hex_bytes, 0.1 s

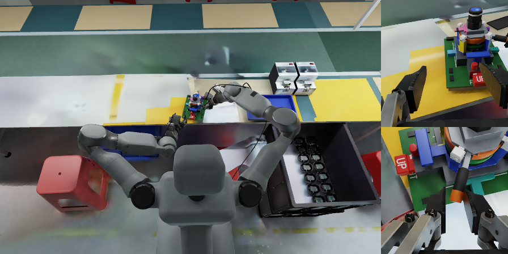R 89 1164 776, -45 87 21, 43 1 90, 22. L -66 1106 680, 19 44 88, 98 0 -21, 60. Camera 1257, 0 88 47, 100 0 0

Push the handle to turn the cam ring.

7FC802770800800800C8A800800800800800800663
